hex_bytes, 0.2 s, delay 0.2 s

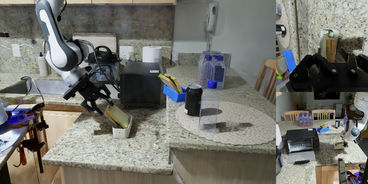R -141 401 906, 68 73 -10, -73 68 0, 62. Camera 512, 0 33 94, 100 0 0

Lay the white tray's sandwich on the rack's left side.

8007FF83E800800800479
